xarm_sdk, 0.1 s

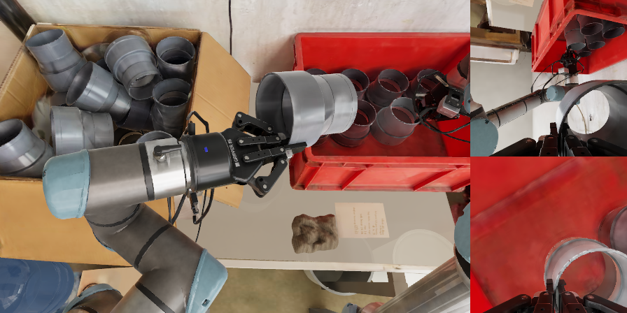R 639 -429 139, -1 1 -100, 50 86 0, 7. L 359 32 507, 32 -92 -24, 95 32 3, 6. Camera 169 111 890, 40 3 -91, 3 -100 -2
right.set_servo_cartesian([639.4, -429.5, 139.2, 179.7, -0.7, 149.7])
right.set_gripper_position(66)
left.set_servo_cartesian([359.3, 32.5, 507.1, 171.9, 76.0, 100.7])
left.set_gripper_position(58)

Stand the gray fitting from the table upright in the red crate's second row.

right.set_servo_cartesian([638.3, -427.7, 122.2, 179.4, -1.0, 149.7])
right.set_gripper_position(213)
left.set_servo_cartesian([359.3, 32.3, 507.3, 171.8, 76.0, 100.5])
left.set_gripper_position(3)
